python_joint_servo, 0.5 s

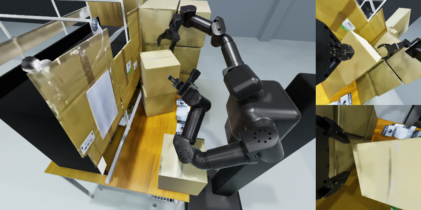R joints 29 -124 -21 -40 -21 -51 69, 505 -612 506, 39 -11 -91, 86 39 32, 103. L joints -58 6 -64 -128 10 66 -4, 413 -272 471, 55 -82 -18, -68 -30 -67, 0. Camera 361 552 1041, 11 -69 -72, -99 -16 1
right.servo_j([0.511, -2.163, -0.361, -0.704, -0.369, -0.898, 1.205])
right.gripper.move(0.103)
left.servo_j([-1.017, 0.097, -1.116, -2.233, 0.171, 1.150, -0.062])
left.gripper.move(0.000)

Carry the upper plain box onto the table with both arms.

right.servo_j([0.520, -2.132, -0.321, -0.843, -0.276, -0.780, 1.074])
left.servo_j([-1.056, 0.008, -1.145, -2.018, 0.155, 1.026, -0.067])
